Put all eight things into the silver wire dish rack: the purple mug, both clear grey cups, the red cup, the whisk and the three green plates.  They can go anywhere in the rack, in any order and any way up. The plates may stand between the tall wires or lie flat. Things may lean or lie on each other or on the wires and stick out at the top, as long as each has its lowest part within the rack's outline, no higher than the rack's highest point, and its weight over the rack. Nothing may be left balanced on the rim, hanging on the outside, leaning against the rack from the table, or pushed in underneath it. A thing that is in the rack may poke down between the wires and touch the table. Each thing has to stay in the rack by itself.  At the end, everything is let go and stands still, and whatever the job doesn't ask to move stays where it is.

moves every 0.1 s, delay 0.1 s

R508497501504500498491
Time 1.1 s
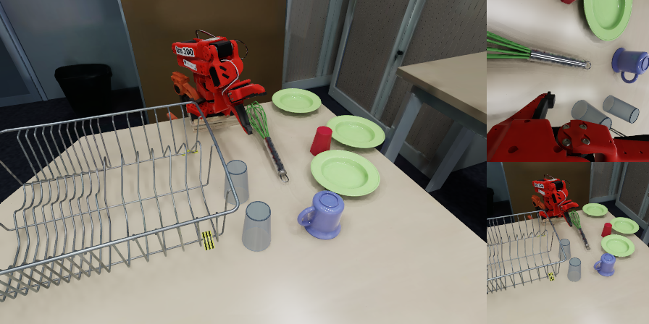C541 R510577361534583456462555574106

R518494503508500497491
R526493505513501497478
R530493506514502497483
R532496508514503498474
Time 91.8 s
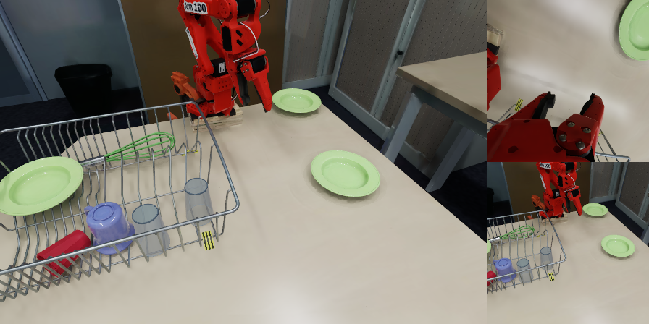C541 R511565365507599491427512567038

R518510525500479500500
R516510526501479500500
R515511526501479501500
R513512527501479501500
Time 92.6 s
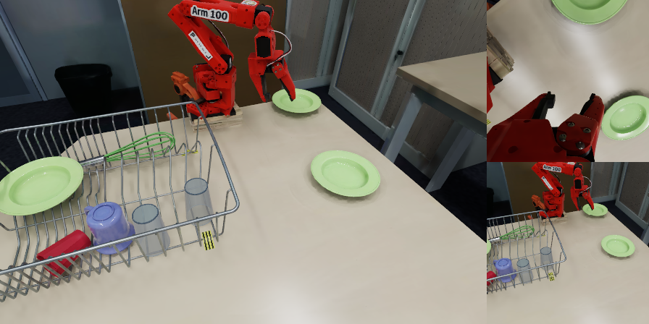C541 R523572385512599497402512517038

R505512529500479502500
R504512530500479501500
R504511530500480501500
R501507519500488502500
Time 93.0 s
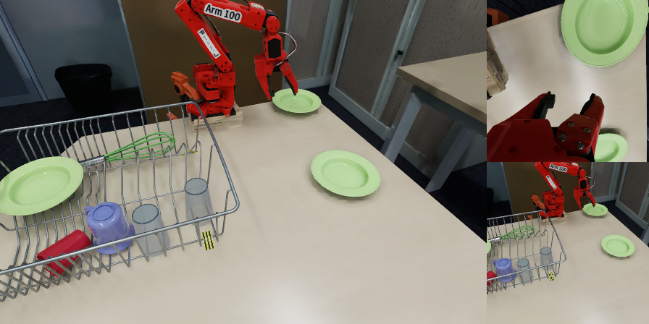C541 R526576396513599501402513488038

R500506517500489501500
R501507519500487500500
R501507520500487500500
R500505513500491500500
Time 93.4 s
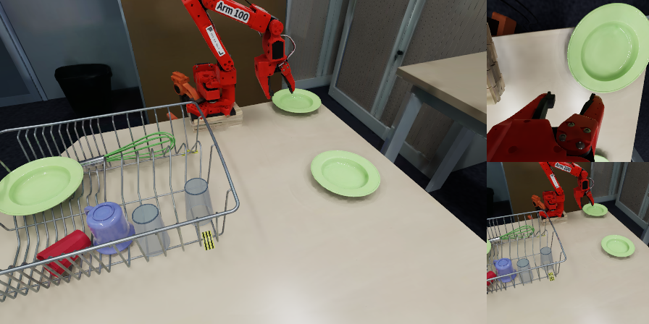C541 R526579403511599502405511472038

R500504511500493501500
R500505510500493500500
R499505510500493500500
R499505509500494501500
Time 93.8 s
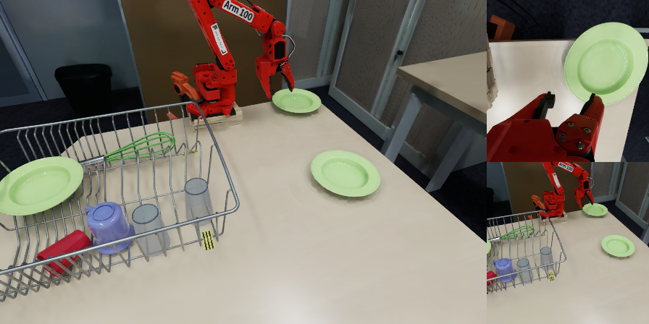C541 R527580407511599503407511464038

R498505508499493501500
R499503506500495500500
R499504505500496500500
R499507505500496500500
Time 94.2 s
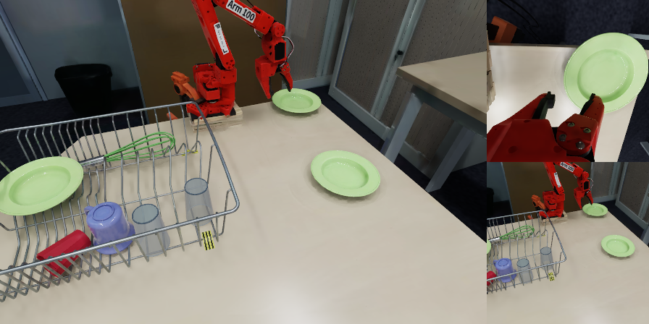C541 R527582409510599503409511460038

R498506504499496501500
R498503503499497501500
R498501502
R498502502
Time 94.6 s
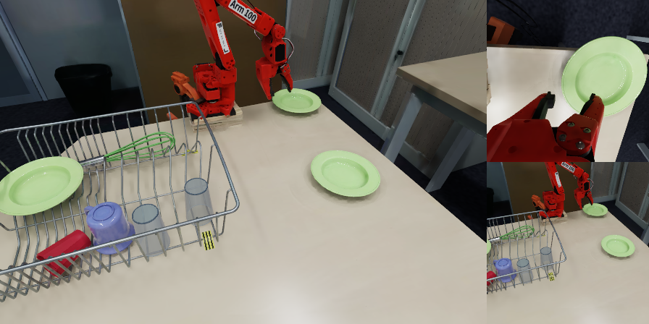C541 R527583410511599504410511458038

R499501502
R498501502
R498502502
R498502501
R498501501
R499501502
R499501502
R499501502
R499501502
R498502501
R497509501499499502500
R498516500498499504500
R498518501498499504500
R499516502498499503500
R500514501499498503500
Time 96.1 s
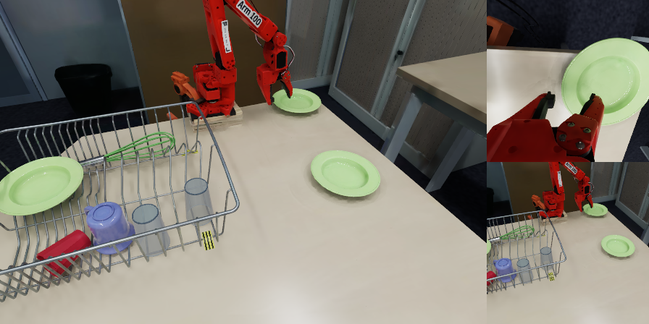C541 R527587410508600503410508458038

R498514501499498503500
R501509503499499502489
R502504503499499502489
R502502503499498501464
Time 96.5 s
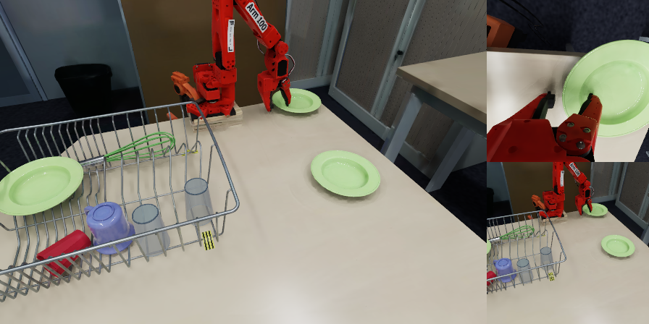C541 R528591410505600501410505457033

R499502502500498501470
R498502501500499501480
R497502501499499501480
R497502501499499501480
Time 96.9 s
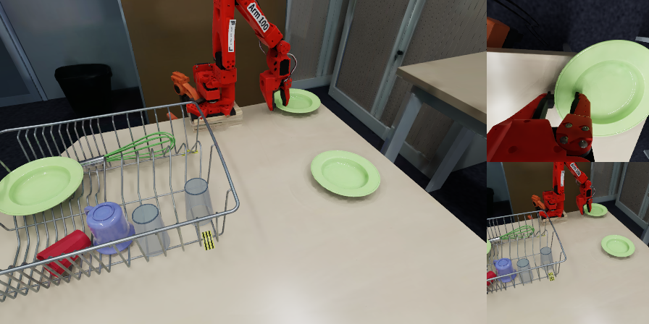C541 R529591411506600502410506458021

R499495499500500500490
R501488498501501499490
R502482496501503498490
R503478495501503497490
R503476495501504497490
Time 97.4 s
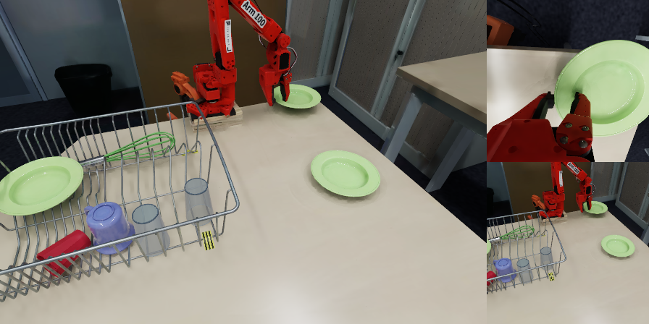C541 R528587410506600501409506459022

R504474497502503496490
R504483499502502496490
R503494500
hold
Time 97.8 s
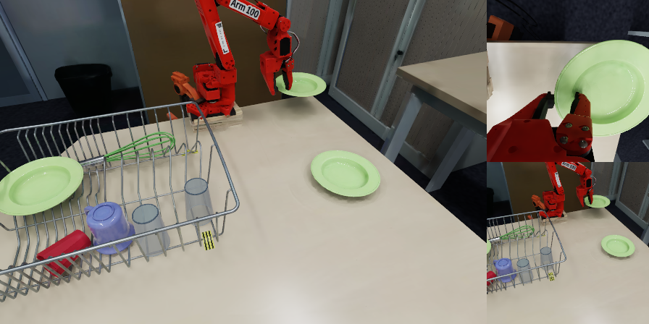C541 R529579409509600503408510462022

hold
R499499491500503501490
R497498482499506501490
R495495473499512500490
R493494468499516500490
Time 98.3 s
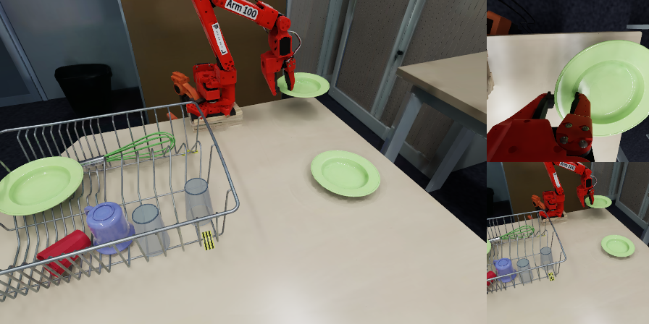C541 R529577404511599502406511469022

R492493466500518500490
R491493467499518500490
R489492468500519500490
R488491469500520499490
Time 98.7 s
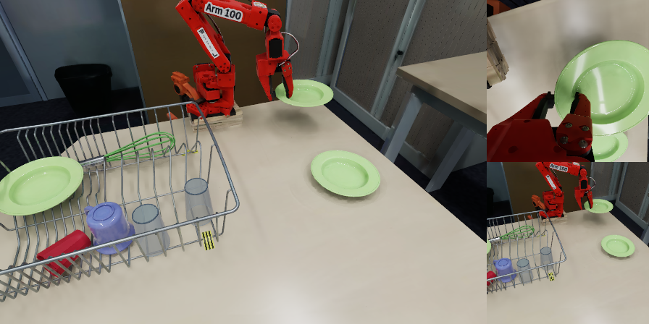C541 R526574390511599499401511494022

R488490470499520499490
R488489471499520499490
R487490473499520499490
R487489474499520498490
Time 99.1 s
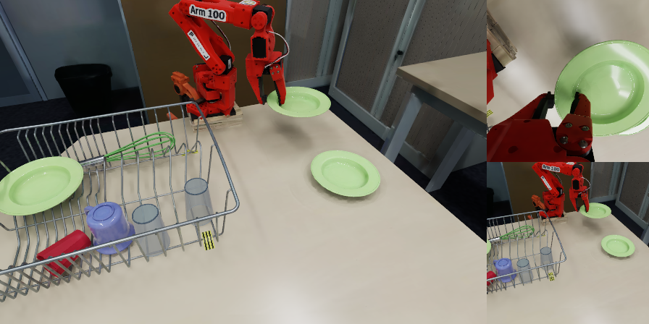C541 R520571379509599495403510522022

R485490475499520499490
R483490475499520499490
R482491477500520500490
R481493478501520501490
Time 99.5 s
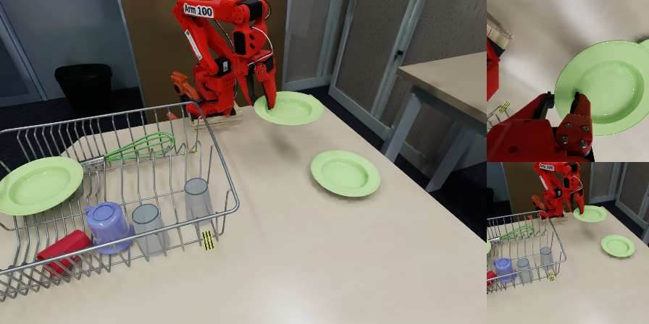C541 R514567369509599492414512549022

R479493479501520501490
R478493479501520501490
R477493480500520500490
R476493481500520500490
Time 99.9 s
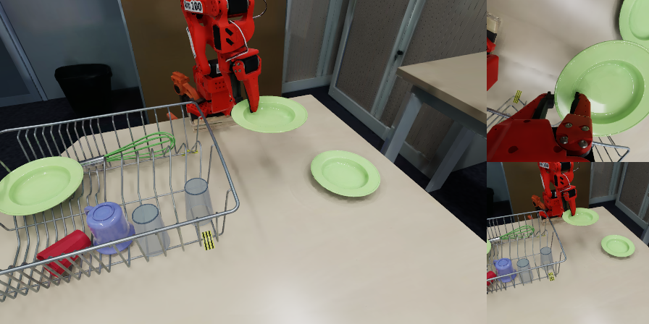C541 R505563360506599488432513572022

R475494482500520500490
R474496482500520500490
R472498481499520500490
R471498480498520500490
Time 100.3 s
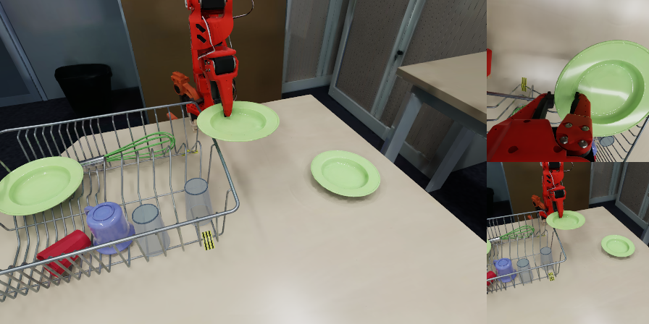C541 R495561353503599486456513589022

R469500482498520500490
R468501483498520500490
R467504485500519500490
R467505486499520500490
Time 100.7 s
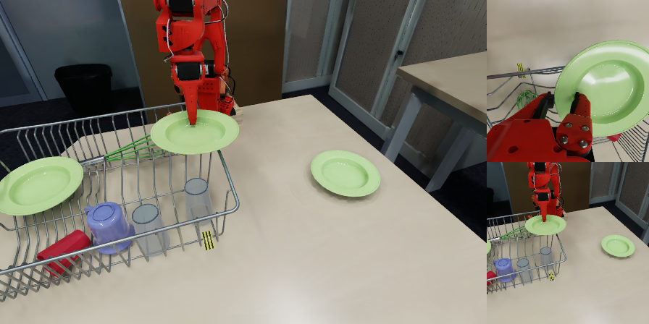C541 R482561346499599485483515597022

R466507488499520499490
R466508489499520499490
R466509491499521499490
R466510492499521499490
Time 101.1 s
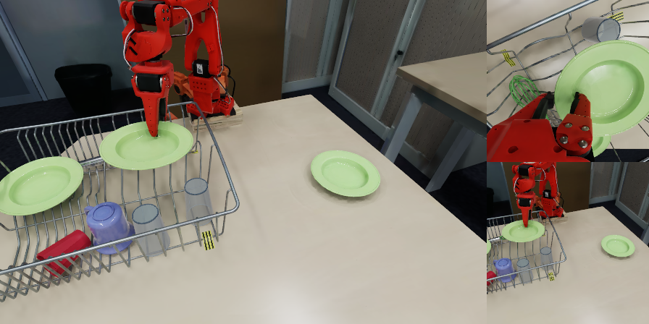C541 R469563342495599484509516598021

R465511493499520499490
R465511494498519499490
R466512495498519499490
R466512496498519499490
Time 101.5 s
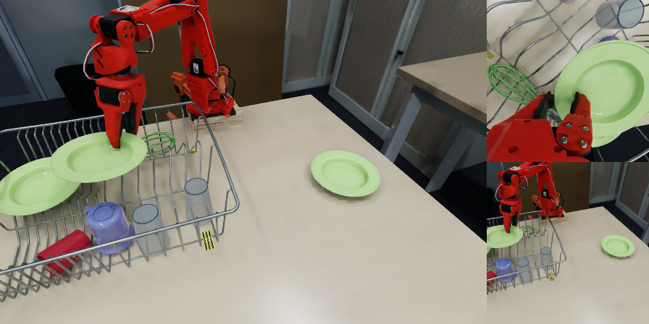C541 R455567339492598484536518592021

R466513497498518499490
R468512497498517500490
R480509498499511499490
R484508500499509499490
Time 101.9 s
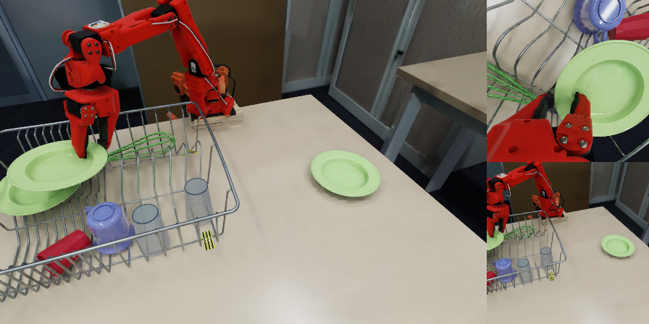C541 R443571338489598484557519580021

R484508501499509499490
R484509502500509499490
R489507500500507499490
R491506500500505500490
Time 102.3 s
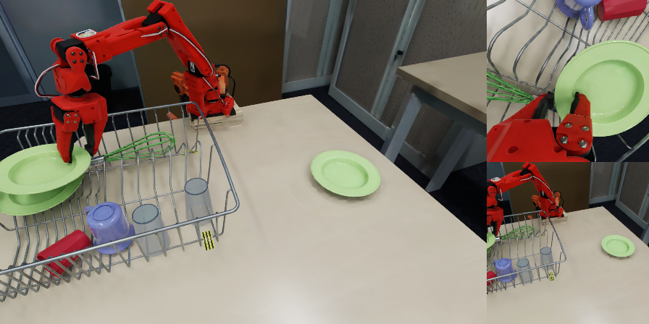C541 R437574338487598484565520573021

R492506500500504500490
R493506501500504500490
R494506501500504500490
R496504500
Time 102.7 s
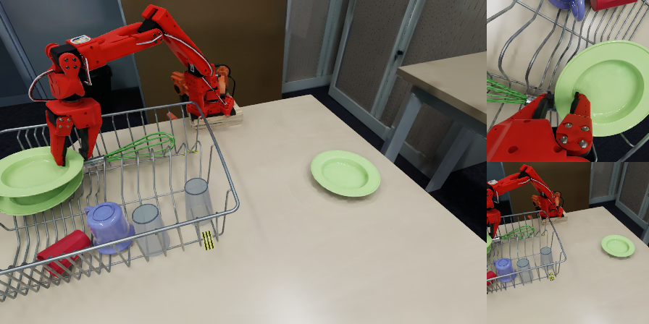C541 R434576338486598484569521569021

R496504500
R496506500499503500490
R497506500
R499504500500501500514
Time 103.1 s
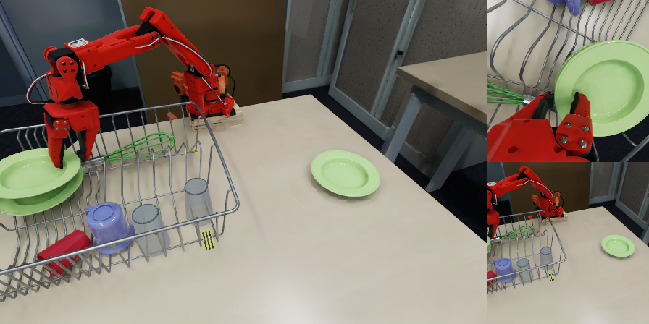C541 R432576338485598484571522567021

R500503500500500500509
R500502500500501500507
R500502500
R500503500
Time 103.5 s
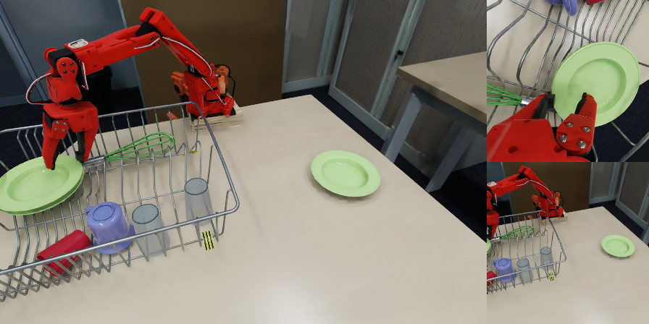C541 R432577338485597483571522567030

R500502500
hold
R500503501
R500503501
R500503501
R500503500
R500503501
hold
R500502500
R500502501
R500502501
hold
R500502500
R500503501
R509495500502497499500
R518487499503493498500
